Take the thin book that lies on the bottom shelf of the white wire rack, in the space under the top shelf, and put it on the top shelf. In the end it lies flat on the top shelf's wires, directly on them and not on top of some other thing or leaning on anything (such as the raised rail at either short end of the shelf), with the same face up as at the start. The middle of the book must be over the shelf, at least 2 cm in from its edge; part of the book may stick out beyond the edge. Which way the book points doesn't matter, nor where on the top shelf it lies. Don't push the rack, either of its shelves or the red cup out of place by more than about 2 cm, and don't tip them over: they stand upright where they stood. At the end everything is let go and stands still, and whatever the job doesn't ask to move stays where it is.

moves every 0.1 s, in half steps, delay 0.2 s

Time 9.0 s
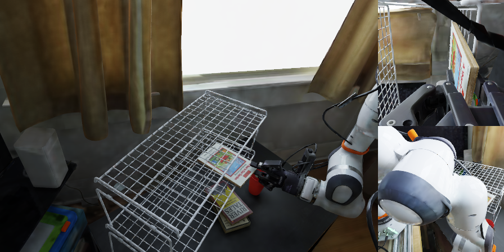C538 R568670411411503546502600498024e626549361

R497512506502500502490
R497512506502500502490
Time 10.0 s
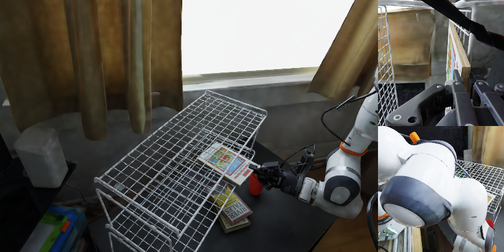C538 R568672412411502546502600499011e626552362

R513456493
R523446489
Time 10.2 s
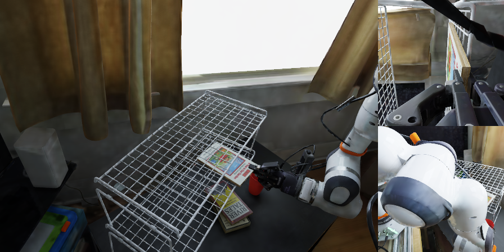C538 R568672412411502546502600499011e626552362

R532438481
R530442479
R523448478
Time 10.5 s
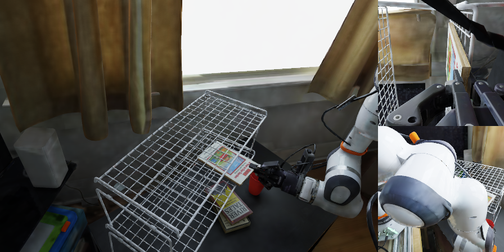C538 R568671412412502547502600499011e627551361

R514454479
R506460479
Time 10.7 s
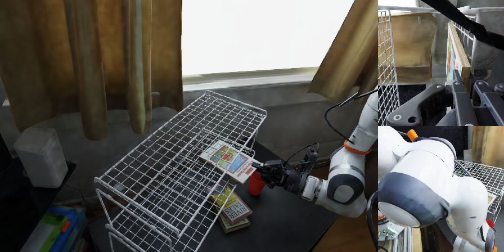C538 R570670412412503548503600499011e627549361

R504466482
R504472484
